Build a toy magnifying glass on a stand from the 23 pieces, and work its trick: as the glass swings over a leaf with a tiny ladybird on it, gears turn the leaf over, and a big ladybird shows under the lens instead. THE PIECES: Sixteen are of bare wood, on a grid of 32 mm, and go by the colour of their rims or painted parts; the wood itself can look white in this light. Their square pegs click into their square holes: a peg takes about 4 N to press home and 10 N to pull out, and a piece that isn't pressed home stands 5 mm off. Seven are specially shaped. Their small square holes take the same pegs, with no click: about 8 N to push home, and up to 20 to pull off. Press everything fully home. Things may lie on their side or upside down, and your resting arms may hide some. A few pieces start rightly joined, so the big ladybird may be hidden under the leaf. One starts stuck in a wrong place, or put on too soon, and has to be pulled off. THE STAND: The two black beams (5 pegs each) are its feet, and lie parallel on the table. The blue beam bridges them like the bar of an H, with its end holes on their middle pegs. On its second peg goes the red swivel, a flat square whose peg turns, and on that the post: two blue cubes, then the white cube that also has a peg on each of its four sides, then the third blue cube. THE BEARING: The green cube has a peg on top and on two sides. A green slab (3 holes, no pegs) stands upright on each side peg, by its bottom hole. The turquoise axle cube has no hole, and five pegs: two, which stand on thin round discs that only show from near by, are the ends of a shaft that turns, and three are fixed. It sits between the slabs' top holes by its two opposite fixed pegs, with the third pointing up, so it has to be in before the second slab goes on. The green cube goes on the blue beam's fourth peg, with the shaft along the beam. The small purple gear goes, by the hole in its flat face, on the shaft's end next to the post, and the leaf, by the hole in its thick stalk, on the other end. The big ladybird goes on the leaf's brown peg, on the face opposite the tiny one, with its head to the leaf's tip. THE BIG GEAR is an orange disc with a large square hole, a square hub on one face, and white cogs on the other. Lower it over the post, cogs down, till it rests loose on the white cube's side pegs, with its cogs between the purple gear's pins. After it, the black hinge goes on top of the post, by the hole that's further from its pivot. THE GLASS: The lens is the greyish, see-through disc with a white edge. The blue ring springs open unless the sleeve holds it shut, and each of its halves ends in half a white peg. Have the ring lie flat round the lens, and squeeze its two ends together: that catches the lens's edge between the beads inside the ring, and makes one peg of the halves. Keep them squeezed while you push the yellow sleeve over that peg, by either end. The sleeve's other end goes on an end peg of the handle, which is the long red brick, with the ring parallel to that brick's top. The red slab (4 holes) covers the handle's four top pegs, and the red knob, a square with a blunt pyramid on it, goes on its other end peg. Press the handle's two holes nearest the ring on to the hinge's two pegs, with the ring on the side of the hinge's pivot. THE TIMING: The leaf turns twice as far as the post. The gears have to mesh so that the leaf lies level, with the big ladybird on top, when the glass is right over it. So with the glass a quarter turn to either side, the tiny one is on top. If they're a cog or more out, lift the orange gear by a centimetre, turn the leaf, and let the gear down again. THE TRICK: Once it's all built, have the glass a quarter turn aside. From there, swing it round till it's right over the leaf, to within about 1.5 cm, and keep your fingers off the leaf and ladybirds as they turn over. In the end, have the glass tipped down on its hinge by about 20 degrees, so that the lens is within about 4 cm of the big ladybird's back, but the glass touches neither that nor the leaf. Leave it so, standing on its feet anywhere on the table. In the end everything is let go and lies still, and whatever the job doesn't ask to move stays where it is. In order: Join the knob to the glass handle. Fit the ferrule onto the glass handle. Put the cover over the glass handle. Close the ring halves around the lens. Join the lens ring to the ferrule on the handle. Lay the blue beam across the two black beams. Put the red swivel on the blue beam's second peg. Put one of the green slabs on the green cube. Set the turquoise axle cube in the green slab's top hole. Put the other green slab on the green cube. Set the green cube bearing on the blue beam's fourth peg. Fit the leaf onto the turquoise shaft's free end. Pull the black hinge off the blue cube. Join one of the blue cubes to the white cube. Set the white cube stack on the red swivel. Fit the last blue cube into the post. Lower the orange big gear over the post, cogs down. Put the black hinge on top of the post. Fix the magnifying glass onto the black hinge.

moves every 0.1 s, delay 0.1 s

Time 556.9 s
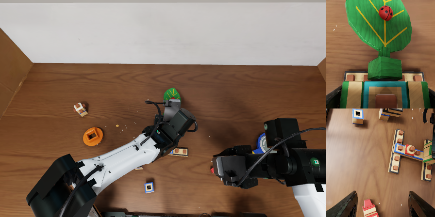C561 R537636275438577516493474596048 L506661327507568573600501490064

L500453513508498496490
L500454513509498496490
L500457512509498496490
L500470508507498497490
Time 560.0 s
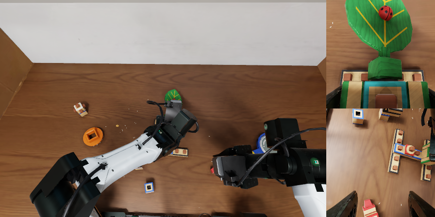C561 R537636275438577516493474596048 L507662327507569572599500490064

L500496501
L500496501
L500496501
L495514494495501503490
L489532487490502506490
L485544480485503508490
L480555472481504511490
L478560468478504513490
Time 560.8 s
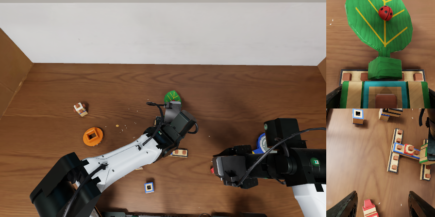C561 R537636275438577516493474596048 L506663326507569572600500490064

L474570461474505516490
L475569461474505516490
L476566463475506515490
L485546477484505510490
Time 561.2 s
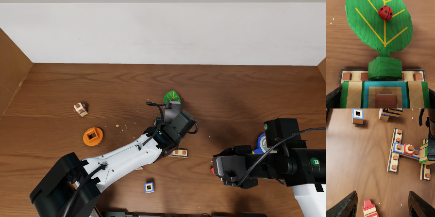C561 R537636275438577516493474596048 L506663326506569572600500491064

L494527490491504506490
L500511498497503502490
L504497505502502499490
L502499504
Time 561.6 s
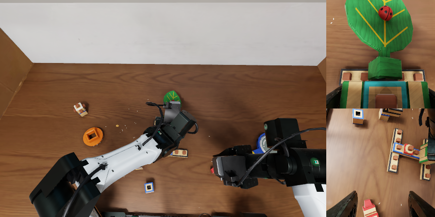C561 R537636275438577516493474596048 L506663326507569572600499491064

L501500503
L501500503
L501500503
L501500503
L501500503
L500500503
L501500503
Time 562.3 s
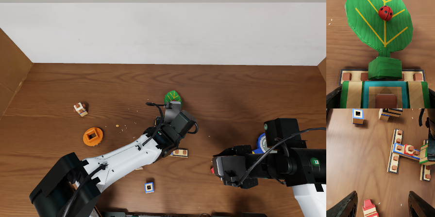C561 R537636275438577516493474596048 L507663326508569572600499490064

hold
hold
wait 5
L500500501500500500526
L500500501500500500526
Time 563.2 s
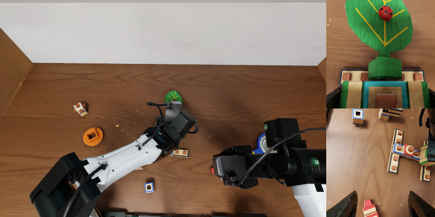C561 R537636275438577516493474596048 L507663326508569572599499489066

L500500501500500500521
hold
L499498500
L499498500
L499498500
L499498500
L499498500
L499498500
L499498500
L499498500
L499498500
L499498501
L499498501
L499498500
L500498500
L500498500
L500498500
L497493491
L495488482500501501500
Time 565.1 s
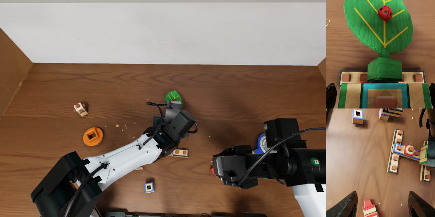C561 R537636275438577516493474596048 L507664326509569572599499489088

L495477473
L495467467
L497461466502499498500
L496459468502497497500
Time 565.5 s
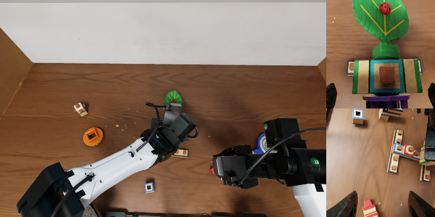C561 R537636275438577516493474596048 L506659321509571570599501487088

L487460472496494496488
L479458476491492494488
L474464476485490491481
L473474473480490490487
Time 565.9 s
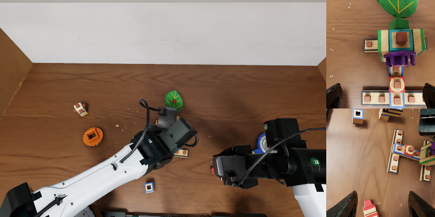C561 R537636275438577516493474596048 L498649308502579562599506490074

L472490470477490490494
L474500468476491490500
L472515464474491492500
L471525462472491493500
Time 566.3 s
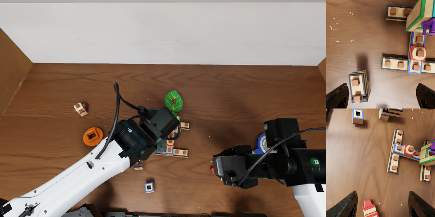C561 R537636275438577516493474596048 L485648299497592539600503500065

L472536462473492494500
L471545460472494495500
L479546466477496496500
L487544474483499497500
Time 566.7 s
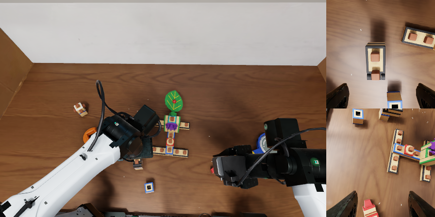C561 R537636275438577516493474596048 L475657291497599515599501511065

L498533485490501497500
L502524492495502498500
L502515493497501499500
L499511492497501500500
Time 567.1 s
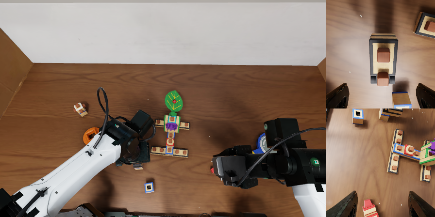C561 R537636275438577516493474596048 L472667288500600504599500512065

L498509492496501500500
L499509492497501500500
L499508493497501500500
L498508493497500501500
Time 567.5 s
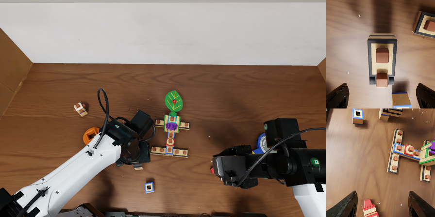C561 R537636275438577516493474596048 L473667288500600504599499512065

L498508492497500501500
L498508493497500501500
L498508493497500501500
L498508493497500501500
L498508492497500501500
L498508492497500501500
L499507494
L499506495
L499506495
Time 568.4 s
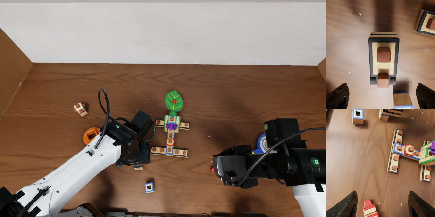C561 R537636275438577516493474596048 L472668287500600503599500512065

L499505495
L499505495
L499505495
L499505495
L499505495
L500504496
L501503497
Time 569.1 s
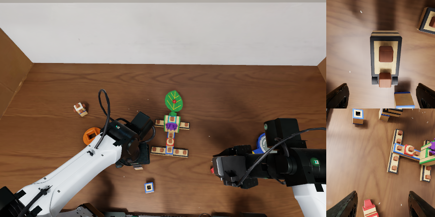C561 R537636275438577516493474596048 L472669286499600502599501512065

L501502498
hold
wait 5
L500506500500500500495
L500512500500500500495
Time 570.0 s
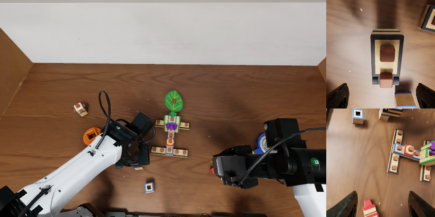C561 R537636275438577516493474596048 L472670286499600502599500512064

L500517499
L500516498
L500511498
L501509498
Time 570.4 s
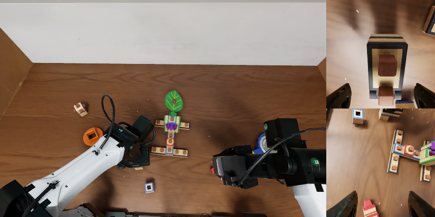C561 R537636275438577516493474596048 L472675286499600502599500512060

L501508499
L500509499
L500506499
L500506499
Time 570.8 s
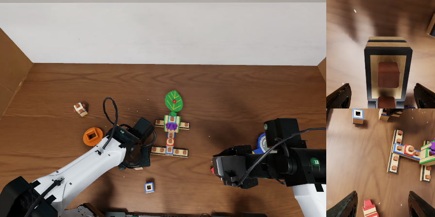C561 R537636275438577516493474596048 L472678286499600501599500512060

L501506499
L500507499
L500505499
L500502499
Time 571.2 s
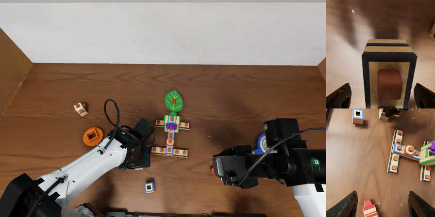C561 R537636275438577516493474596048 L472680286499600501599500512060

hold
hold
hold
L501500500500500500460
L501500500500500500460
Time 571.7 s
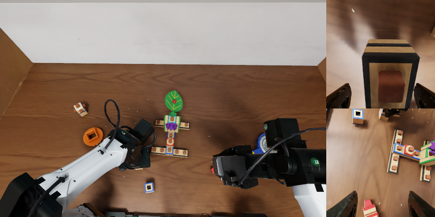C561 R537636275438577516493474596048 L472680286499600501599501512050

L501500500500500500461
L500500500500500500469
L500500500500500500469
L500500500500500500469
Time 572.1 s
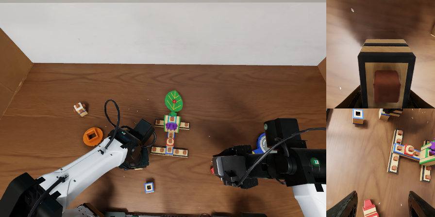C561 R537636275438577516493474596048 L472680286499600501599500512032

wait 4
L502486503502500499490
L503472506504500498490
L507461507505500494490
L514452512508501488490
L522455509509502479490
L526462502508504474490
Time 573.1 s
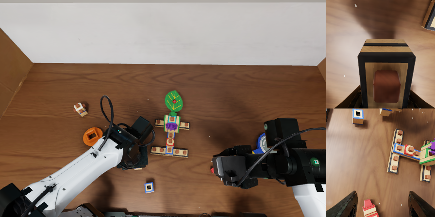C561 R537636275438577516493474596048 L473673285504600502599496512032

L529463499507506470490
L532464497506507468490
L532466493505508468490
L532466492505508467490
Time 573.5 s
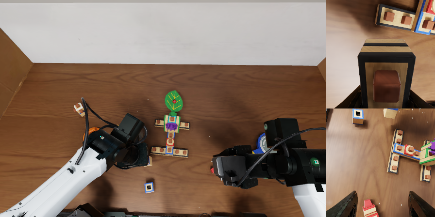C561 R537636275438577516493474596048 L482663285532594508594467508032

L532464491505508467490
L532463490505509467490
L532462489505509467490
L531462488504508467490
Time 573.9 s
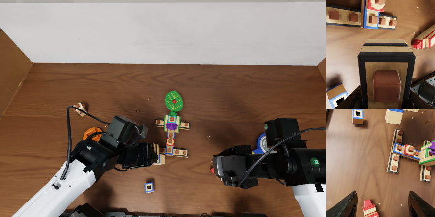C561 R537636275438577516493474596048 L492654285562578511578438499032

R498499501499500503500 L530462486503508467490
R497498502498500506500 L530462484502508467490
R492498502496500512508 L528463483500508469490
R489498501494499517508 L525466482498508471490
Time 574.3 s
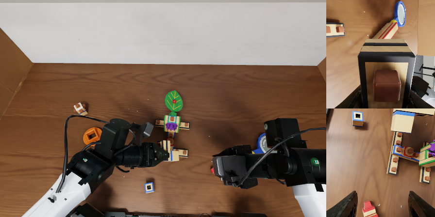C561 R537636275437576516493474596048 L501645284583554513555417488032

R485496502493498523510 L521473483496508476490
R483492503493498526507 L518481484493507480490
R482488505495498527500 L513486487493506485490
R482486505496498527500 L510490489493505489490
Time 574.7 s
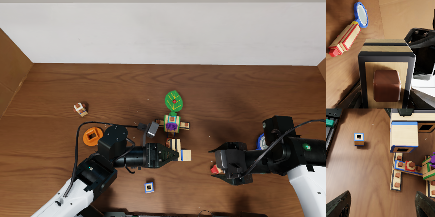C561 R533635276422562509497482598061 L510635282597524508525405481032

R484487505497498525500 L505495492494503494490
R487488505498499522500 L502496494496502497490
R490488505500499517500 L500497496
R492487505502499514500 L500496497
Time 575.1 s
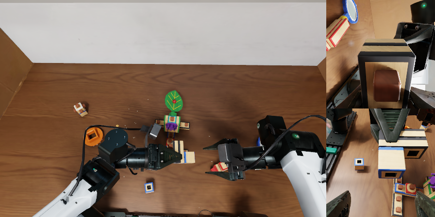C561 R529632277410543505499487599062 L512634280598518505519403487032

R495491504502500509500 L500496497
R497494503502500506500 L500496497
R498496502501500504500 L500495497
R499498501501500503500 L500495498
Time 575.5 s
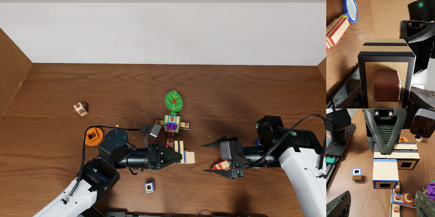C561 R527630278407536505500486599062 L512635280598518505519403488032

L500495498
L500495498
L500496498
L500496499
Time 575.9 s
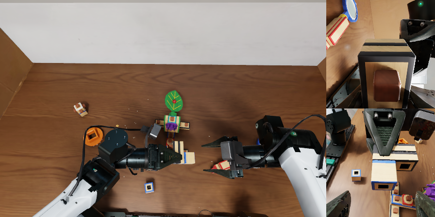C561 R527630278407535505500485599062 L512634280598518504519402488032

L500496499
L500496498
L500496498
L500496499
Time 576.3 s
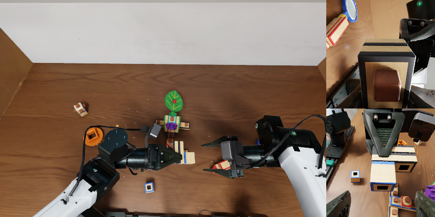C561 R527629279406534505500484599062 L512634280598518504518402488032

L500496499
L500496499
L500496499
L500496499
R493502500501500500500 L500498499501500500490
R485505499502499500500 L500501500
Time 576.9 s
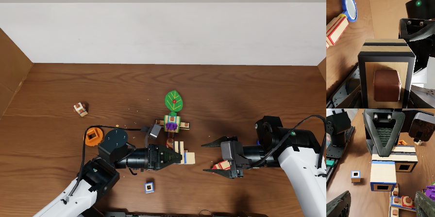C561 R527630279406534505500484599062 L512634280598518504518402488032

R480505497
R480503495494500501500
R485502495491501501500
R487502496490502501500
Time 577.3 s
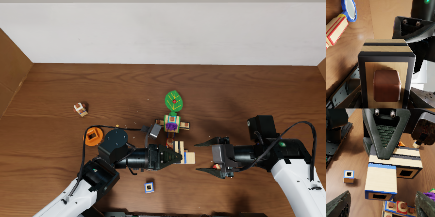C561 R522633280406534506498477597062 L512634280598518504518402487032

R488501497493502501500
R489500496494501500500
R492499496494501500500
R493501498495501499500
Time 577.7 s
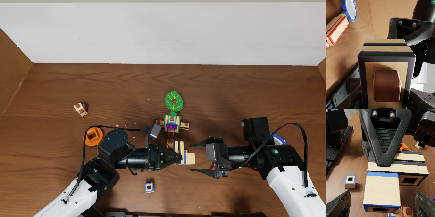C561 R519634279405532505499482598062 L512634280598518504518402488032

R493503500496502499500
R493504500496502498500
R494504499495502498500
R496502499497501498500
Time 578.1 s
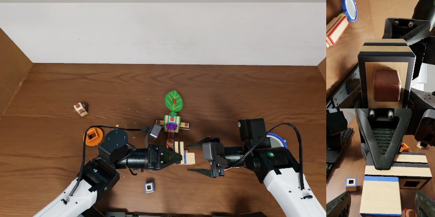C561 R517635280405532504499485599062 L512635280598518504518403487032

R498501500
hold
hold
hold
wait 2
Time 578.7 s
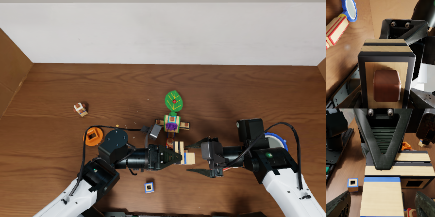C561 R516636280405532504500487599062 L512635280598518504518403487032

hold
R499498500
R499498500
hold
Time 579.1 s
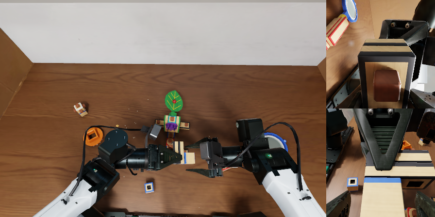C561 R516636280406533504500487599062 L512635280598518504518403487032

hold
hold
R500499500500500500460
R500499500500500500460
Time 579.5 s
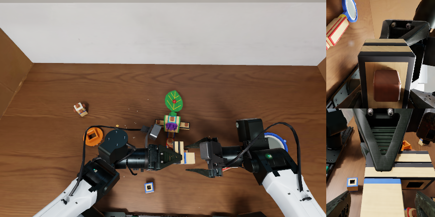C561 R516636280406534504500487599051 L512635280598518504518403487032

R500499500500500500460
R500499500500500500469
R500499500500500500469
R500499500500500500469
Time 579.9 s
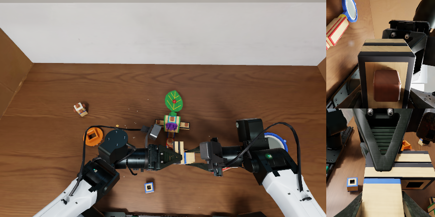C561 R516636280406534504500487599031 L512635280598518504518403487032

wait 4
R507510504499504495490 L497498503501498500490
R514521508497508489490 L493496506502497500490
R521531512496511483490 L490494508503495499490
R528539515496514479490 L488491510504494498490
R532544518496516476490 L486491513504493499490
R537549521495518472490 L484491516504491499490
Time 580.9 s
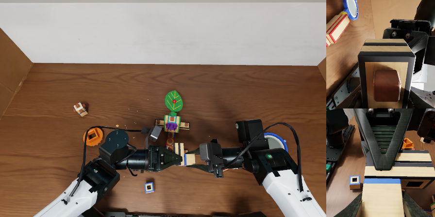C561 R518638280408539507503489599031 L511636280598519505519403488032

R525537512495512480490 L491487511505494498490
R514521505496506491490 L495491510504496499490
R505510501497502498490 L498492505503499499490
R501505499498500502490 L499490500503501498490
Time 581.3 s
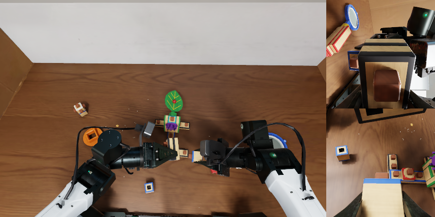C561 R524646284418555515513491599031 L508634282598517511518403486032

R501506499499500501490 L500492498501502498490
R502507499500499500490 L500495497500503499490
R502507499499500500490 L499496500500501499490
R503507500498501500490 L499495502500500500490
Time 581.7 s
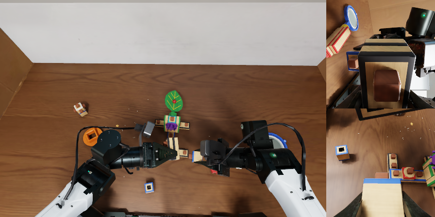C561 R524647284418556516513491599031 L508633283598517511518403485032

R497495496500496507490 L499497498499502500490
R491483491502491514490 L499499494499504500490
R485471488504487520490 L499500491498506501490
R482462489508484524490 L500501488497507501490
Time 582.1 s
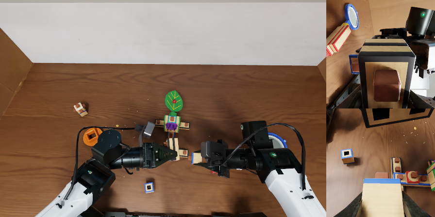C561 R523645281415551511509493599031 L508634282598518510519403486032

R487467495508488519490 L500498490499506500490
R492476500508492513490 L500494494501504499490
R496485502506496508490 L500494496501503499490
R498490503504498506490 L500494497
